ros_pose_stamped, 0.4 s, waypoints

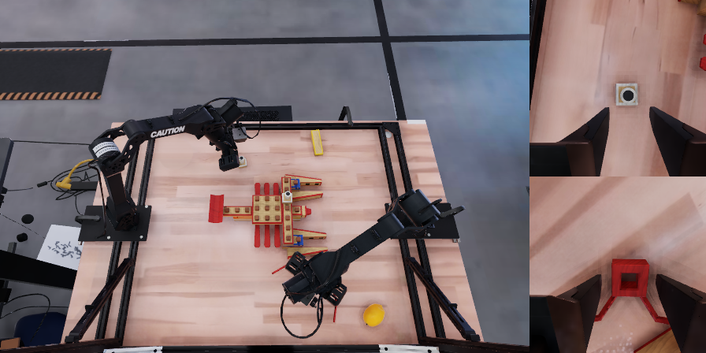R -189 -133 17, 0 -1 -100, 61 79 -1, 48. L 221 112 88, 6 -33 -94, -99 -16 -1, 36. Camera -301 15 1024, 42 0 -91, -1 -100 0
right_pose: {position: {x: -0.1889, y: -0.1327, z: 0.0166}, orientation: {x: 0.321, y: 0.947, z: -0.003, w: 0.000}}
right_gripper: {position: 0.0477}
left_pose: {position: {x: 0.2213, y: 0.1122, z: 0.0884}, orientation: {x: 0.750, y: -0.639, z: 0.133, w: 0.109}}
left_gripper: {position: 0.0364}

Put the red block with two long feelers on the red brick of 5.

right_pose: {position: {x: -0.1884, y: -0.1329, z: 0.0152}, orientation: {x: 0.325, y: 0.946, z: -0.003, w: 0.004}}
right_gripper: {position: 0.0036}
left_gripper: {position: 0.0368}
